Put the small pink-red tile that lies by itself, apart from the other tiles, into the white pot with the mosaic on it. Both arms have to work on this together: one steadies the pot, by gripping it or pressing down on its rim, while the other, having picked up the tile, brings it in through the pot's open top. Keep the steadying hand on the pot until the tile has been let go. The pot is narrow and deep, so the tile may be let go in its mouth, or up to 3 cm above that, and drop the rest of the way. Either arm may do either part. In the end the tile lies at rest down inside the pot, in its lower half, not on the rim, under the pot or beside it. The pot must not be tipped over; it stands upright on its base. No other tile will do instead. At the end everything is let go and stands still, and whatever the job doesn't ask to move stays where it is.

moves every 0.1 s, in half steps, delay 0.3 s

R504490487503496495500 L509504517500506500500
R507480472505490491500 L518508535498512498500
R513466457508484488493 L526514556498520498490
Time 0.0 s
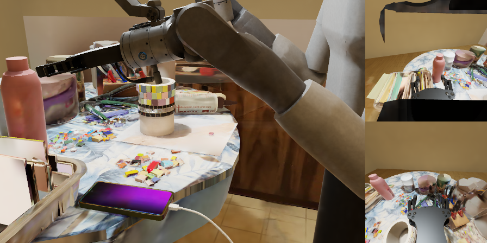C520 R461526508403523501500499600073e591556500 L442531396408525530530498595072e568558363

R518466450510480486493 L532516566498524498490
R513470459508484488495 L527514552498518498492
R516480463508486488492 L527510552496518499490
R521490456510482486493 L531510564496524499491
R529498458515482481500e501398658 L532512566496524499494
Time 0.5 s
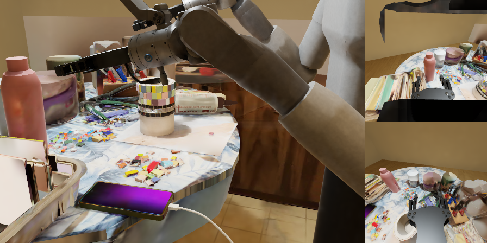C520 R464522500406534492489494599067e586552508 L447533406413526541543499591064e569558360

R535510457519480479493e497396634 L531512564498524498490
R541516456518478477494e494398609 L532512568497526496491
R535516466517482481500e493416574 L529510562496524499494e482490477
R531520470514482485493 L531508562496524499490e480488477
R537528465513480483493 L533512563496526499491
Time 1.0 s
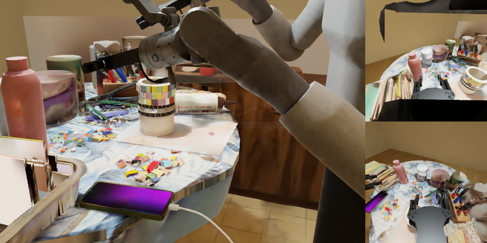C520 R470521489414546480473491596057e584537532 L455536422423528557560501580050e568557357

R535530470511482484500e498444535 L528510558496522499494
R536534475512482486493e501446532 L526510554496522499490
R542544472511482482494 L529508560496526499491
R540542475509484484500 L525508552498524498494
R539544479510484486493 L522506547498522498490
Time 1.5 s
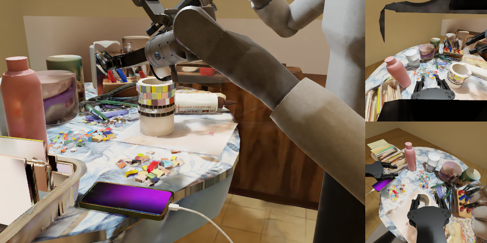C520 R480529480427562472454486588046e584520545 L463539438438532572577502564035e563554353

R544554482509482484494e505460519 L522508547495522497491
R546558482511482482500e503460518 L525508549496524499494
R543556489511482484493 L522508545496524499490
R545556488509482484494 L521510539496522499491
R545560492509484484500 L519508539498522498494
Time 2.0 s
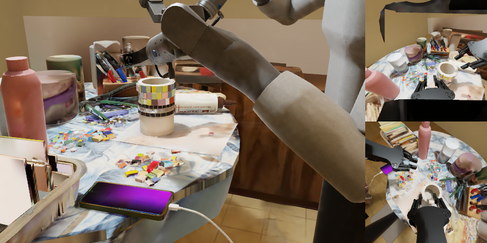C520 R490541474441574467441487580038e585513548 L469540450454534582587502549022e557551352

R531540493506490489500 L513506526498514498500
R532542495506490489494e497468509 L510506523498514498494
R538552496508486488494e498464511 L515508528498520498494
R543562503510484486500 L516510532496522499500
R529540501506490489500 L509508519498514498500
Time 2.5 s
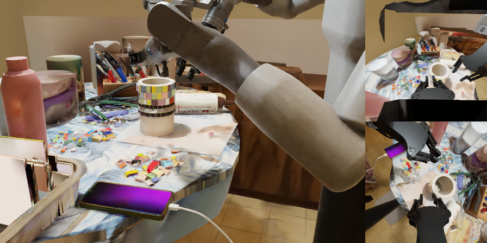C520 R499553471455582466429490570031e585508550 L474542459469537588594502533012e550548353

R529542503506492489500 L507508517498516498495
R535552502508488488500 L512512520498520498495
R545564500507484485500e490480502 L510512523496522499500
R529540501504490489500e490478502 L507508515498514498500
R522534508507492493500 L504506511498512500500
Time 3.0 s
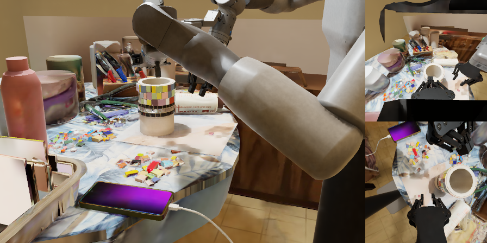C520 R508566471467589468421493561027e584504551 L477544464484539591599501517000e544544354

R524538508505492493500 L508510511498514500500
R527542505504492489500 L504510510498514498500
R521534506505492491500 L503508508498512498500
R515524504503494495500e490486500 L501506506498508500500
R508520501e490486500 L503508506498506500500
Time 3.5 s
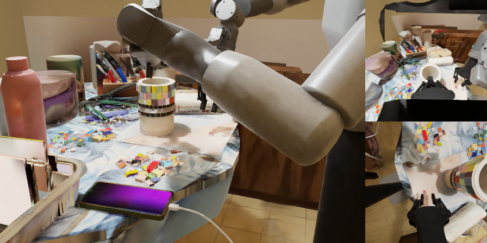C520 R516577471478593469415498553027e582502551 L479546468497541591600501503000e538540356

R503518504 L503508504
R500518502 L503508504500504500500
R500516500 L503508504500504500500
R502518502 L502508502498504498500
R502518502502500498500 L502508502
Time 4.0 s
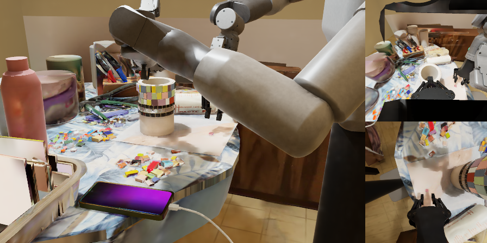C520 R519582472482594470413499550027e581500551 L479548469503542591600501497000e536538357

R502514502e489492498 L500506502500504500500
R500508500e492490499 L503504504e493492495
Le495492495
hold
hold
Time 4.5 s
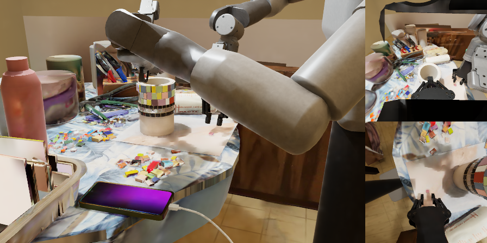C520 R519586472483594470413500550027e580500551 L480549470506542591600500494000e535537358

hold
R500506498 L500504500
R497510494 L498508500
R499512492 L498510500
R499514492 L498510500
R499516492 L498510500
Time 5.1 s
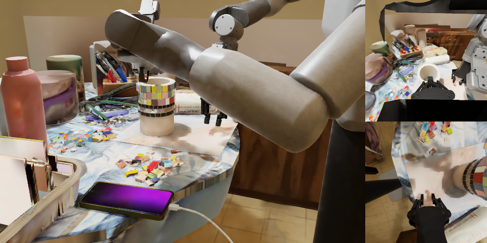C520 R519586472482594471413499550027e579500550 L480550470506542591600500493000e535536357

R499514494 L498512502
R501514496e489492498 L500512502
R501516496e489490498 L500512502
R498510500 L500508502
R500506500 L500506502
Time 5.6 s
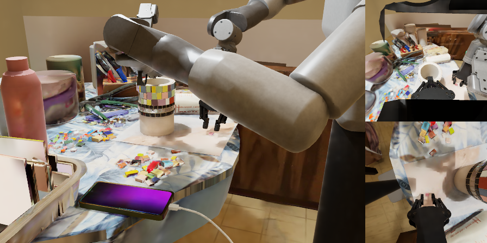C520 R518589470483594470414500550027e577502549 L479552470506542591600500493000e535536358

R500508500 L500506502
R500510500 L500506500e497494494
R502510502 Le497494492
R502510502
R500500500
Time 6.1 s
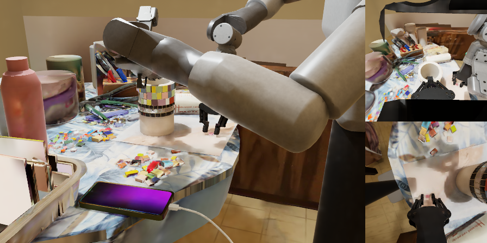C520 R518592470483594470414500550027e575501549 L479553470506542591600500493000e535536358

hold
hold
hold
R500500502500500500488 L500504500
R500502502500500500488 L500508500
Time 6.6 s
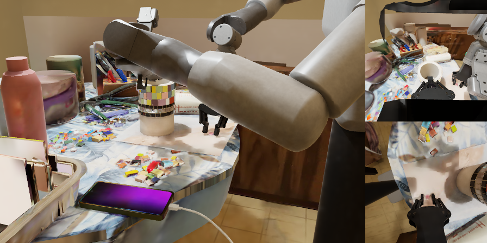C520 R517592469482594470413500550027e575501548 L479553470506542591600500493000e534536357

R500502500500500500485 L500510500
R500502500500500500491 L502512500
R502502500500500500495 L502512500
L502510500
R502492500 L500508500
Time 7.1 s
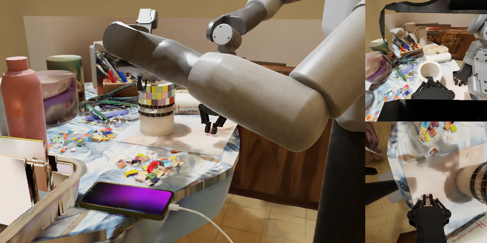C520 R517592469482594471413500550012e575501548 L479554470506542591600500493000e534536357

R502482500e499480504 L500508502
R500470500498500500504e499474504 L500508500
R496466501 L502508500
R498468500 L502508500
R502474500 L502508500
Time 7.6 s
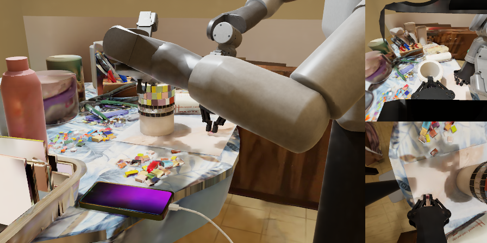C520 R518589469483594470414500550011e575499549 L478556470506541591600501493000e535536357

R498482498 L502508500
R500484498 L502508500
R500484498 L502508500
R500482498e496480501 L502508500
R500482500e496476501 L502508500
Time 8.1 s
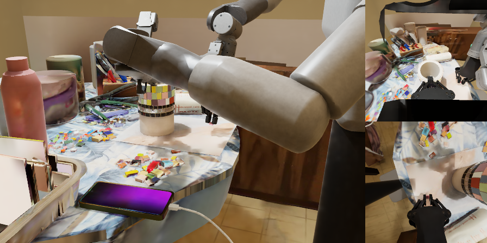C520 R518584470483594470414500550011e575496550 L478556470506541591600501493000e535536357

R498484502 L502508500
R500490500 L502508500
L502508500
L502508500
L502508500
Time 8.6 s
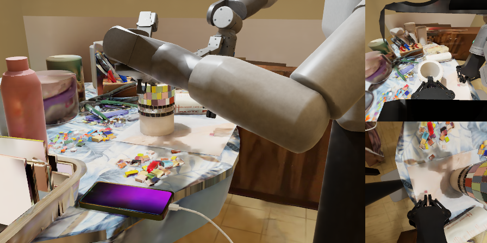C520 R517581470482594470414500550005e575493550 L478556470506541591600501493000e535536357

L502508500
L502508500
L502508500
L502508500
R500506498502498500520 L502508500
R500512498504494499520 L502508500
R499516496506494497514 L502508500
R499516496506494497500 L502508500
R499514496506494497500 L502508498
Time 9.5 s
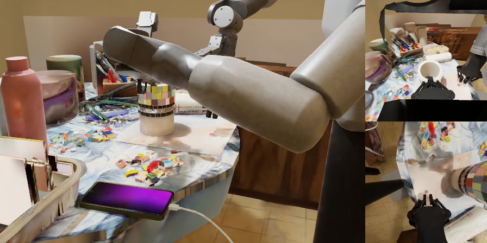C520 R518581469483594470413500549017e574493550 L478556470506541591600501493000e535536357

R500514498504496497500e478486490 L502508498
R500514498504496499500e478484490 L502508500
R498514500506494499500 L502506500
R498516498504494499500 L502508500
R498514498 L502508500
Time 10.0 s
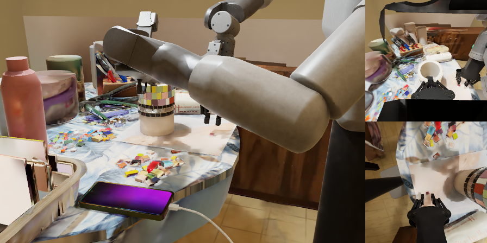C520 R518585468487595473411500545025e570492547 L478556470506541591600501493000e535536357

R500514498502498498500 L502508498
R500516498e484492491 L502508498
R500518500502498500500e484490491 L502508500
R498514502 L502506500
R498512500 L502508500
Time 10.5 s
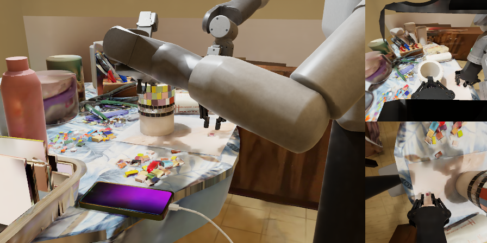C520 R518588468489596475409500542025e566491545 L478556470506541591600501493000e535536357

R498512500 L502508500
R500512500 L502508498
R500512500 L502508498
R498510500e488494492 L502508500
R498510500e488492492 L502506500
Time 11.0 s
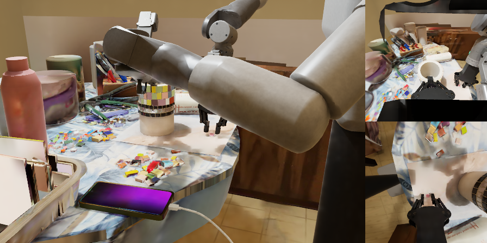C520 R518591468489596476409500542025e564491544 L478556470506541591600501493000e535536357

R496506501 L502508500
R500500500 L502508498
L502508498
L502508500
L502506500
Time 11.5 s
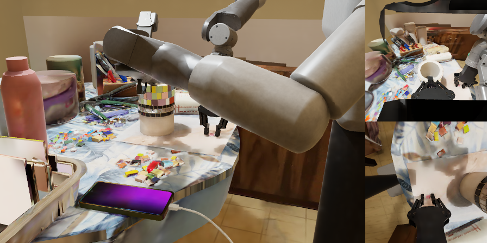C520 R518592468489596476409500542025e563490543 L478556470506541591600501493000e535536357

L502508500
R500502500500500500491 L502508500
R500502500500500500491 L502508498
R500504500500500500487 L502508498
R500504500500500500492 L502508500
R500504498500500500493 L502506500
L502508500
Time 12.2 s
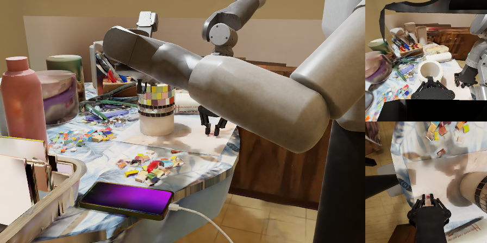C520 R518592468489596476409500542016e563490543 L478556470506541591600501493000e535536357

L502508498
L502508498
R500496500 L502508500
R500488500 L502506500
R500474500e500478502 L502508500
R498464498e503472504 L502508500
R494460499 L502508498
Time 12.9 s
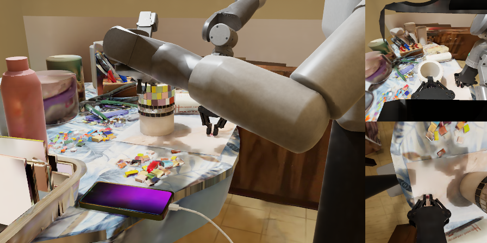C520 R519592468489597476409500542011e563489543 L478556470506541591600501493000e535536357

R498458498 L502508498
R498464498 L502508500
R496470499 L502506500
R496484499 L502508500
R495492497 L502508500
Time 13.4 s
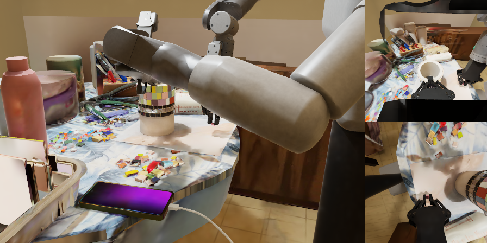C520 R519584468489597477409500542011e564485544 L478556470506541591600501493000e535536357

R497496496 L502508498
R498496498 L502508498
L502508500
L502506500
L502508500
L502508498
R494474499494502503490 L502508498
R488450500490502504490 L502508500
R470424505487504508504 L502506500
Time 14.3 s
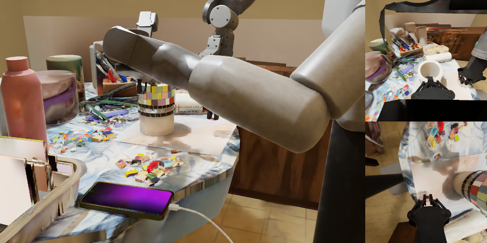C520 R519581468489597476409500542011e566483545 L478556470506541591600501493000e535536357

R457410509488506510500 L502508500
R438404515484508511500 L502508500
R426408519482510511490 L502508498
R421430524486510513490 L502508498
R426452521488508510504 L502508500
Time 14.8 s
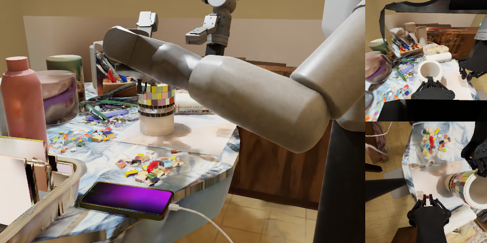C520 R513566468485593467410501544011e572479548 L478556470506541591600501493000e535536357

R432462520487508508500 L502506500
R456476514491506506500 L502508500
R452492514489506508490 L502508498
R444500514487506508490 L502508498
R445504520489506506504 L502508500
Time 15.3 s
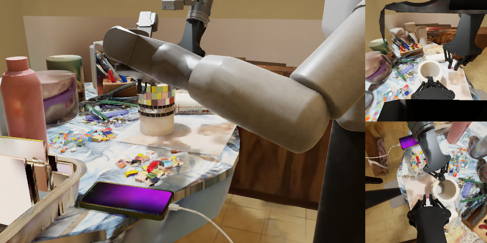C520 R496551473474586457414500551011e575476549 L478556470506541591600501493000e535536357

R461504511492504503500 L502506500
R469510509494504503500 L502508500
R475516506494502503490 L502508500
R479518506494502503490 L502508498
R483516505496502501504 L502508498
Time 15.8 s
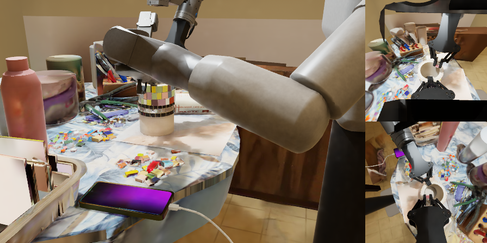C520 R485551476468581451416500554011e573478549 L478556470506541591600501493000e535536357

R487514504 L502508500
R490510504e496514499 L502506500
R492512501e498516500 L502508500
R492514501498502500490 L502508498
R492516503 L502508498
